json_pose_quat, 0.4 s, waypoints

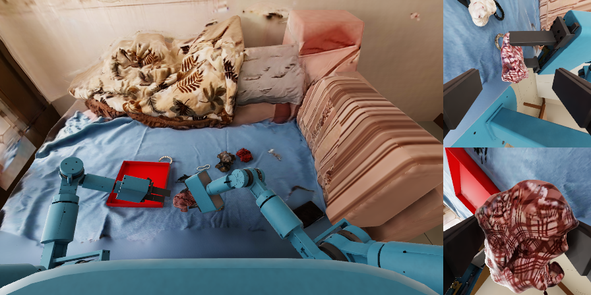R 478 119 104, 20 62 -76, -66 -49 -57, 63. L 461 203 152, 5 -88 -47, -18 -47 86, 72. Base. Camera 60 -1 859, 68 -1 -74, -1 -100 1
{"right": {"position": [0.478, 0.119, 0.104], "rotation": [0.343, -0.864, 0.367, 0.032], "gripper": 0.063}, "left": {"position": [0.461, 0.203, 0.152], "rotation": [0.509, 0.856, -0.065, 0.066], "gripper": 0.072}, "base": [0.000, 0.000, 0.000]}

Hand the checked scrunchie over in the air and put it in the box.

{"right": {"position": [0.477, 0.119, 0.104], "gripper": 0.022}, "left": {"position": [0.458, 0.149, 0.121], "rotation": [0.510, 0.855, -0.067, 0.069]}}
